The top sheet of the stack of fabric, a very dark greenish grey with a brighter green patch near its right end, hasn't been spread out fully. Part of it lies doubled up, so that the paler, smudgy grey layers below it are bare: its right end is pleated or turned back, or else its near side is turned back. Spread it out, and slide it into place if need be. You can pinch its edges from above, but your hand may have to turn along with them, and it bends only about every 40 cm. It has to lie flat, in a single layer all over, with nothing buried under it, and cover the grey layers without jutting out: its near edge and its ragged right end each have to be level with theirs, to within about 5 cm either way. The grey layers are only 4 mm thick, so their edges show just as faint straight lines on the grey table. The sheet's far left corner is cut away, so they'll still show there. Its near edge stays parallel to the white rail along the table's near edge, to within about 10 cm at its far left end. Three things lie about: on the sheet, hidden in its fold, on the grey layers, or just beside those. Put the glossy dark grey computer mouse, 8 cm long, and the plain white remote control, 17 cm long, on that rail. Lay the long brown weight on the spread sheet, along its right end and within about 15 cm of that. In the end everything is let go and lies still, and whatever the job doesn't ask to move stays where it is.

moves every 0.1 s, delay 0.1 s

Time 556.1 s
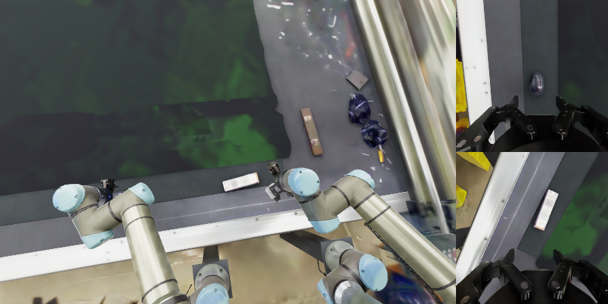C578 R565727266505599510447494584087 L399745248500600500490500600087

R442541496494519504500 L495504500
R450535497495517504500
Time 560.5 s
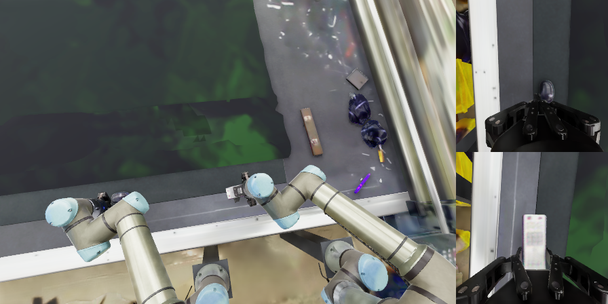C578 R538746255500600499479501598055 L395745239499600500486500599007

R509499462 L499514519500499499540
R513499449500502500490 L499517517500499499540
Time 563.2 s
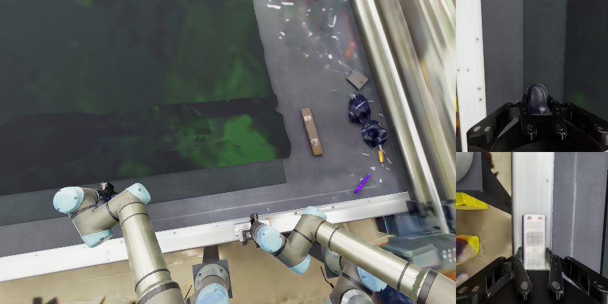C578 R548765213500600500487500599055 L395750245501600500485500599049

L510486437
L511500430
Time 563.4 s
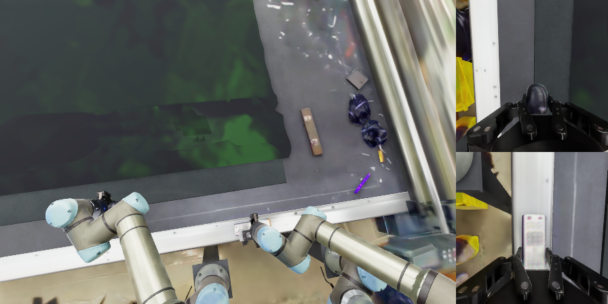C578 R548765213500600500487500599055 L397745235501600500485500599049

L510501431
L510504430
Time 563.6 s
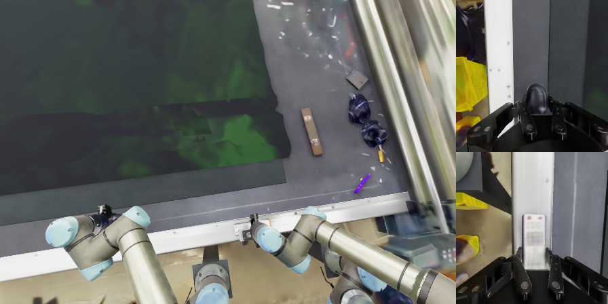C578 R548765213500600500487500599055 L398745225501600500485500599049

L510505431
L508519441
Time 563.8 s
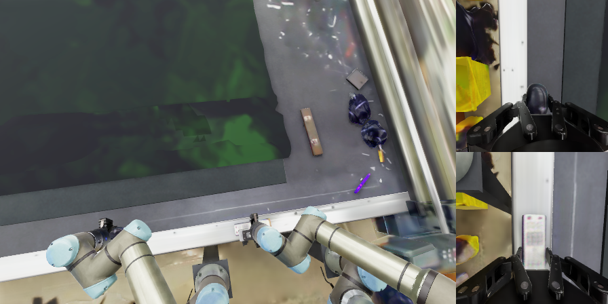C578 R548765213500600500487500599055 L400746209501600500485500599049

L507532451
L504541471
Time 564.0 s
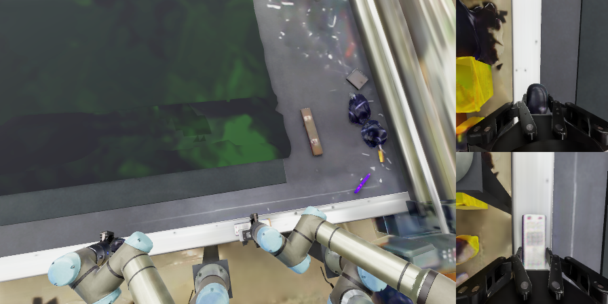C578 R548765213500600500487500599055 L402750199501600500485500599049

L502540485
L500531497
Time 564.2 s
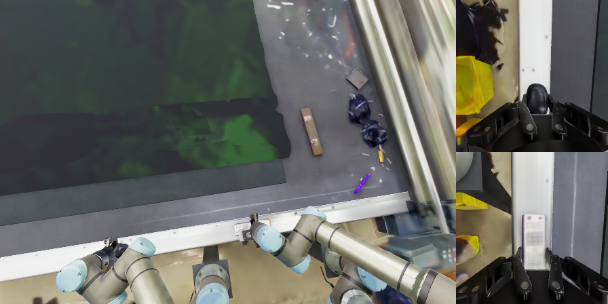C578 R548765213500600500487500599055 L402757193501600500485500599049

L500523498
L500510499
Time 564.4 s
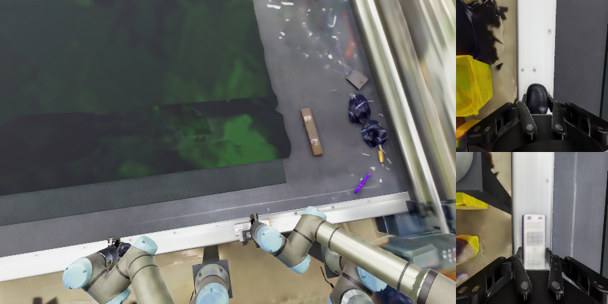C578 R548765213500600500487500599055 L403762193501600500485500599049

L500504499
hold
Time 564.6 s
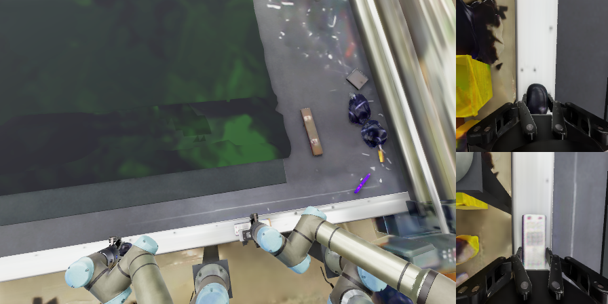C578 R548765213500600500487500599055 L403765193501600500485500599049

hold
R500500500500500500526 L500499500500500501526
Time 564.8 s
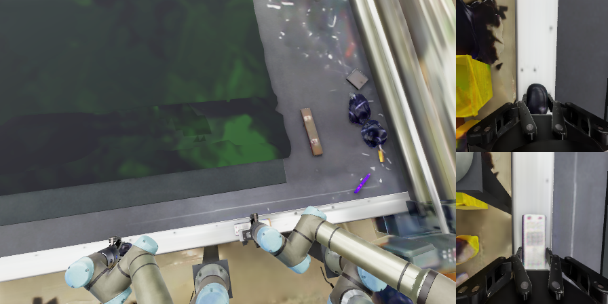C578 R548765213500600500487500599055 L403765193501600500485500599049

R500499500500500500526 L500499500500500500526
R500498500500500500526 L500498500500500500526
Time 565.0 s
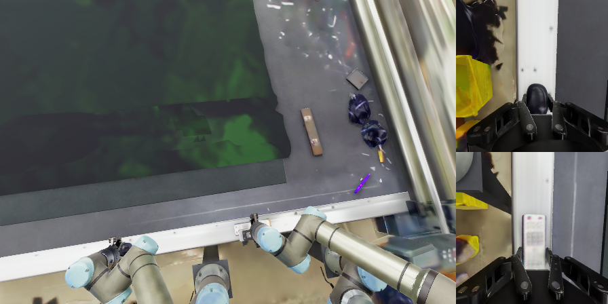C578 R548765213500600500487500599057 L403765193500600500485500599052

R500498500500500500521 L500497501500500500519
R499489500500500500508 L500489500500500500507
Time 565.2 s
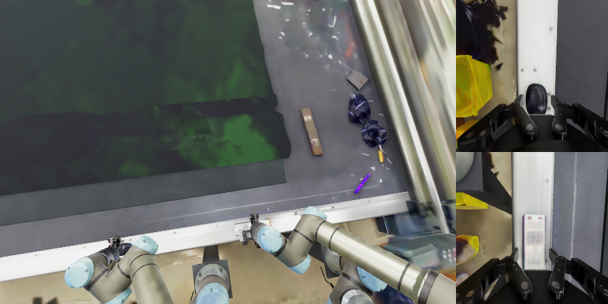C578 R549765213500600500487500599077 L403764193501600500485500599071

R499481500 L500481500
R499464503 L499465503
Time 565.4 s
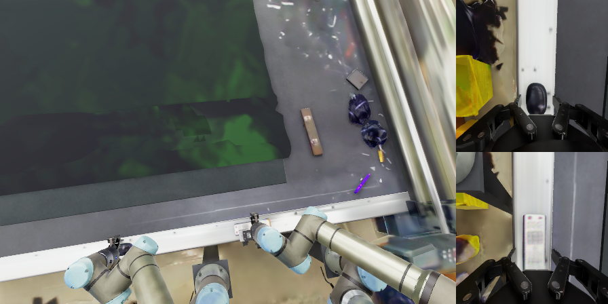C578 R549763213500600500487500599081 L403762193501600500485500599074

R500456505 L500456507
R499450525 L499451527
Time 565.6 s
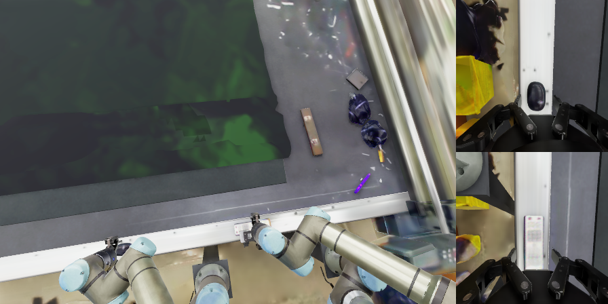C578 R549756213500600500487500599081 L403756193501600500485500599074

R499453542501500501500 L499454544
R498470564502500501494 L497471564501500501495
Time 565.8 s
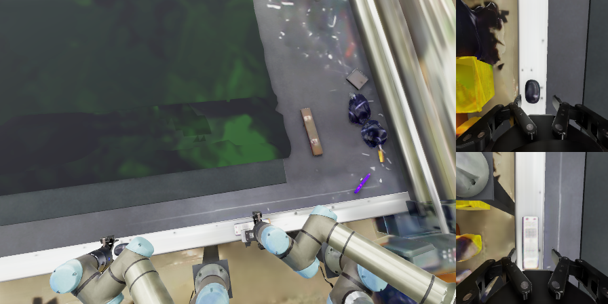C578 R549747218500600500487500599081 L402747198501600500485500599074

R499486571502500501494 L497487571502500501495
R499500577502500500491 L497501577502500500493
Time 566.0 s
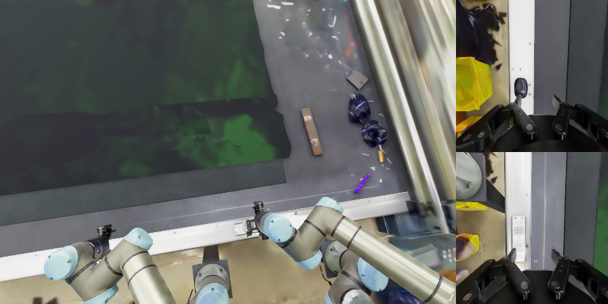C578 R548742226499600501487499599081 L402742206500600500485500599074

R499501577 L497502578
R498502578501500500495 L497502578501500500500
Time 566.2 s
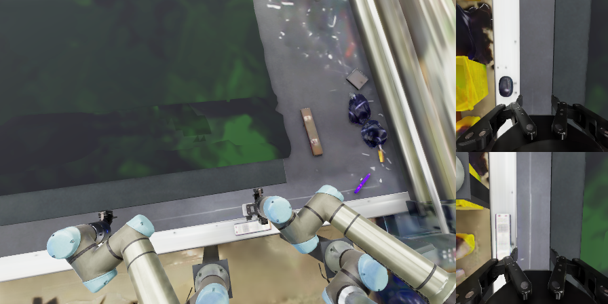C578 R549742243499600502487498599073 L402742223500600502485498599068

R499503578 L498503577501500501500
R499503577501500500495 L497503577502500501500
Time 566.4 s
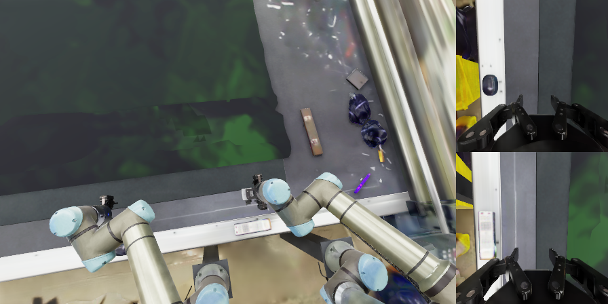C578 R549742257499600503487497599071 L401742237500600503485497599067

R499503576 L497503577
R499503576502500500494 L497502577502501500495
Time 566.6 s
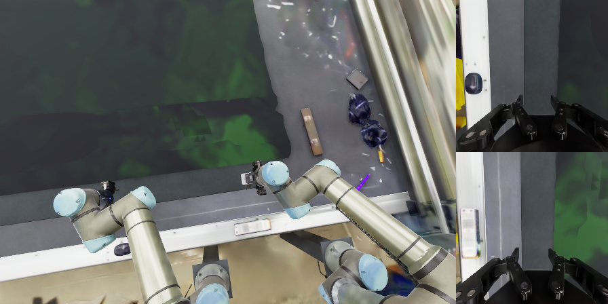C578 R549742268499600503487497599069 L401743248499600503485497599067

R499503577 L498503577501501500495
R499503577502500500494 L497503577501501500493
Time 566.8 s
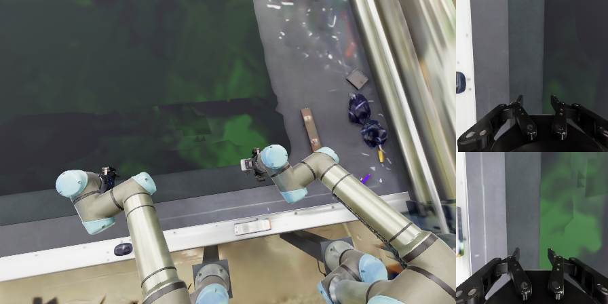C578 R549743285499600505487495599065 L400743265499600505486495599065

R499503577 L498503577501500500500
R499504577 L497503577
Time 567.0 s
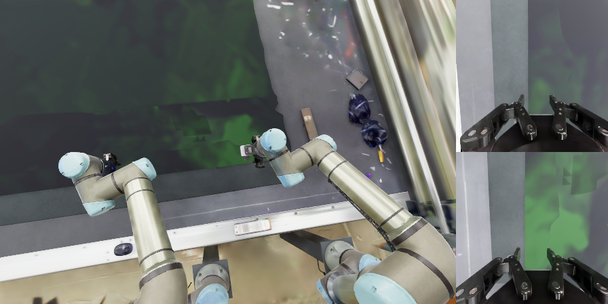C578 R549743299499600506487494599062 L400743279499600505486495599061

R499504577501500500500 L498503577502500500500
R499504577 L498503577
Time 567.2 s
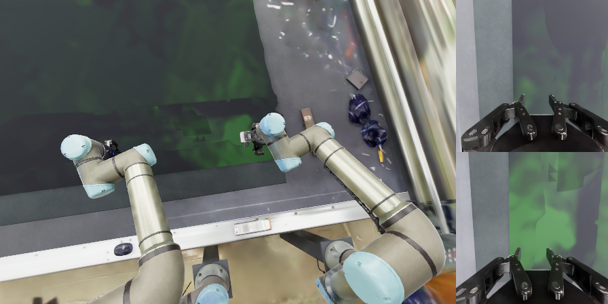C578 R549743310499600506487494599061 L400744290499600506486494599060

R499504576502500501500 L498503576
R499504577 L498504577501500500500
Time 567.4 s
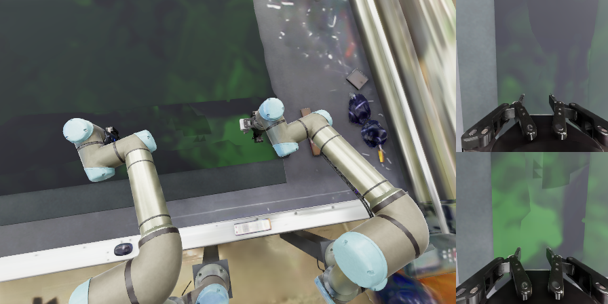C578 R549744327499600507487493599061 L399744307499600507486493599060

R499504576 L498504576
R499504575501500500500 L498504575502500500500
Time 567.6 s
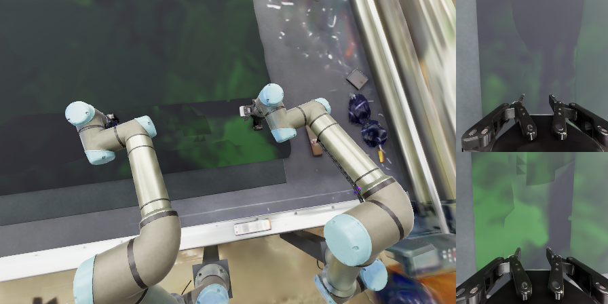C578 R549744341498600508487492599061 L399744321499600508486492599060

R499504574 L498503574
R499504564 L499504565
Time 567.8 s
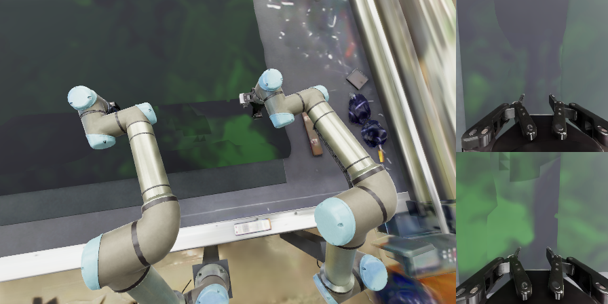C578 R549744352498600509488491599061 L398745331499600509486491599060

R499504556501499500500 L499503557501501501500
R499504539 L500503540
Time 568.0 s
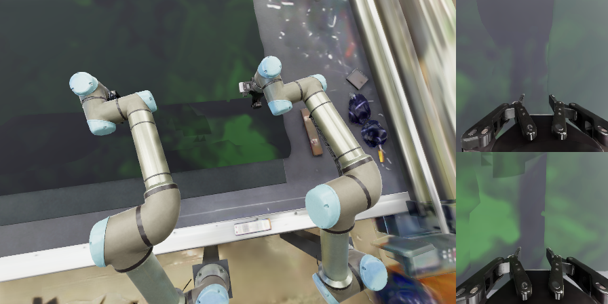C578 R549744367498600510487490599061 L398745346499600510486490599060

R499504530 L500503530
R500503514 L501503514
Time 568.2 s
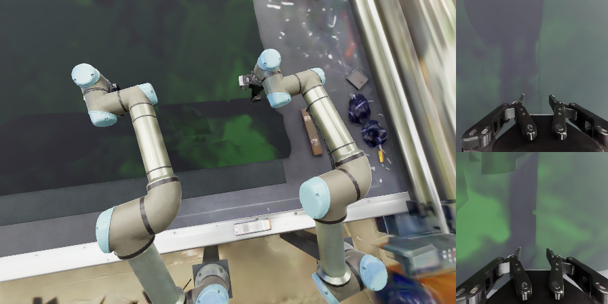C578 R549745374498599510487489599061 L398745354498599511487489599060

R500503506 L501502506
R500503499
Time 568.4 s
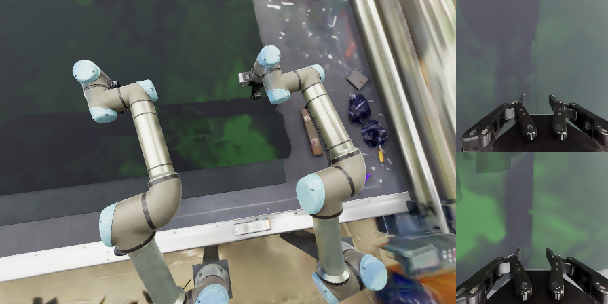C578 R549745376498599510487490599061 L398746356498599510487489599060

hold
hold
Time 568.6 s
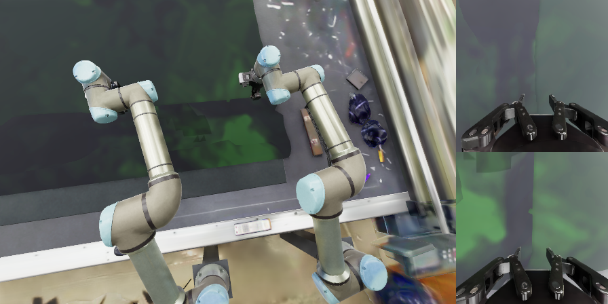C578 R549745376498599510487490599061 L398746356498599510487490599060

hold
hold
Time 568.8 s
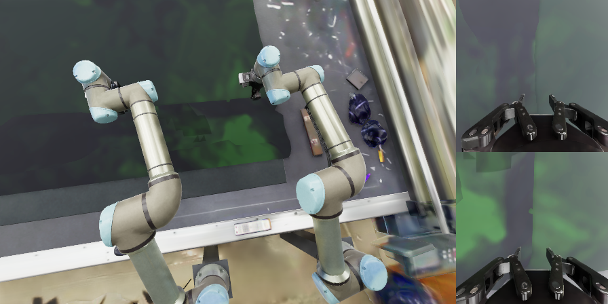C578 R549746376498599510487490599061 L398746356498599510487490599060

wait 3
R500510502 L500510502
R500520503 L499520503
R499535504500501500491 L499535505500500499492
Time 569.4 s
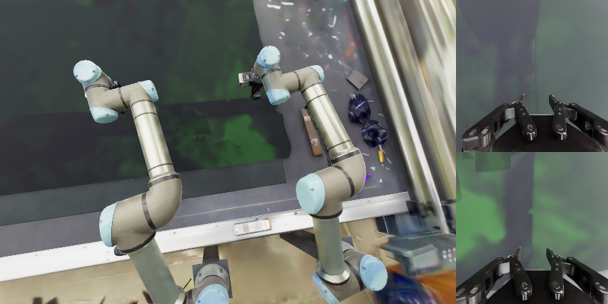C578 R549747377498599510487489599061 L398747356498599511487489599060

R500544505499501500491 L499544505499500499492
R500539505499501500489 L500540504499500499490
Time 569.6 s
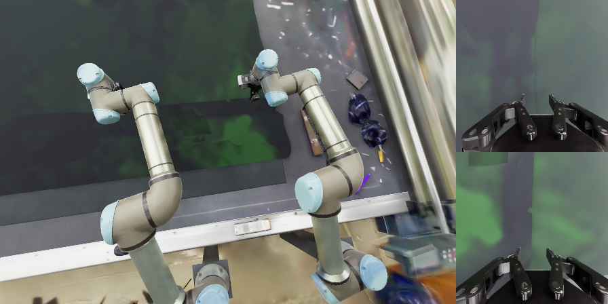C578 R549753378498599511487489599057 L398753357498599511487489599056

R500530504 L499530503
R500515502500500500460 L499516501500499500460
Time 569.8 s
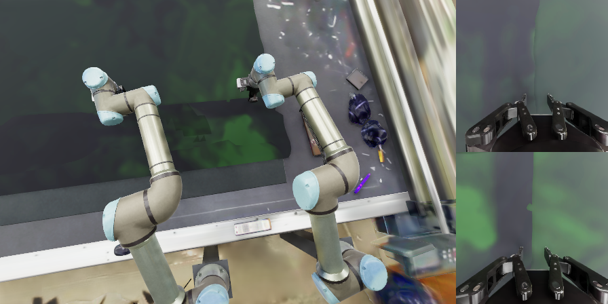C578 R549759378498600510487490599052 L398759358499599510487490599052

R500508501500500500460 L500510500500499500460
R501502500500500500460 L500504500500500500460
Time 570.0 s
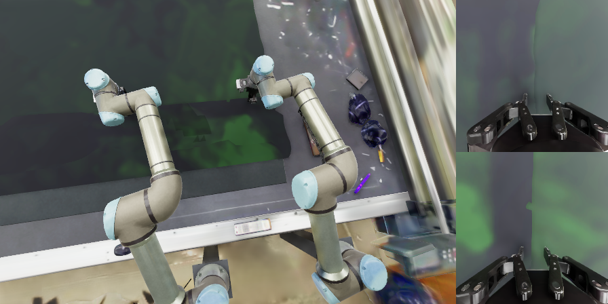C578 R549763379498599510487490599042 L398763358499599510486490599040

R501501500500500500465 L500501500500500500468
R501501500500500500481 L500500500500500500483
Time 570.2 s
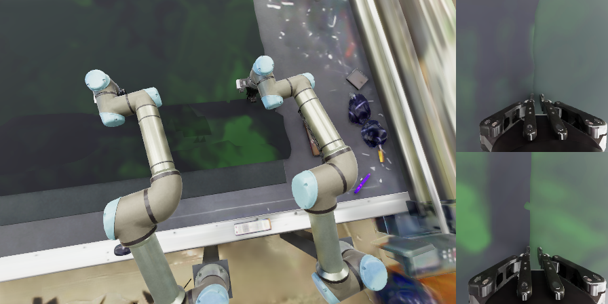C578 R549763379498599510487490599014 L398763358499599510486489599013

R501500500500500500490 L500503499499500500490
R500500500500500500491 L500500500500500500490
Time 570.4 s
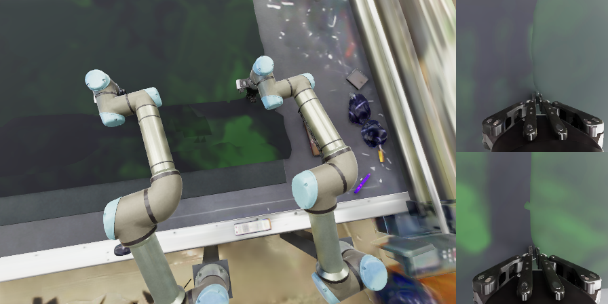C578 R549763379498599510487490599009 L398763358499599510486490598009

R500500500500500500491 L500500500500500500490
hold
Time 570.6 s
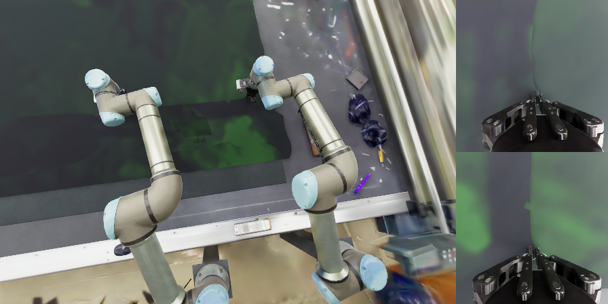C578 R549763379498599510487490599009 L398763358499599510486490599009

hold
hold
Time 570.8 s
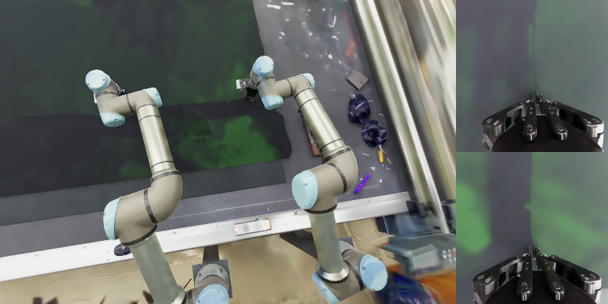C578 R549763379498599510487490599009 L398763358499599510486490599009

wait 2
R500491500501500500491 L500491500501500500490
R500482499503500500492 L500482500502501501490
R501466498505500500491 L500466498505501501490
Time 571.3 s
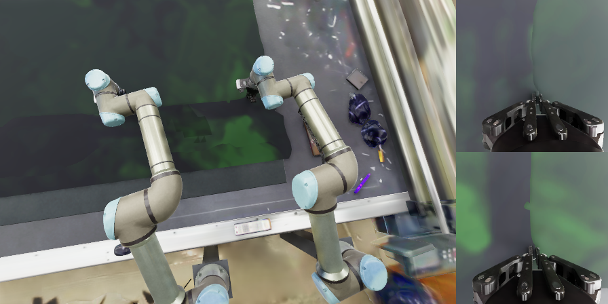C578 R549762379498599510487489599009 L398762358499599511486489598009

R500456496506500501491 L500457496506500501490
R501443491507500501491 L501443491508500501490
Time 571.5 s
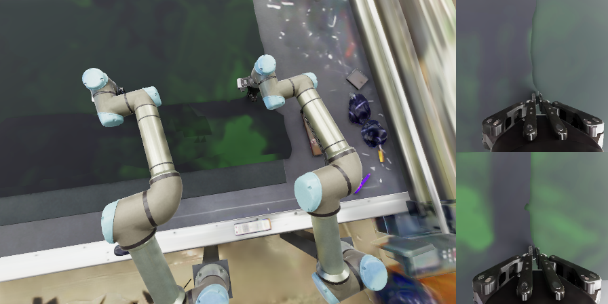C578 R549756378498599514487486598009 L398756358498599514487486598009

R501435487508500501491 L501436488508500501490
R502431481509500501491 L502431482509500502490
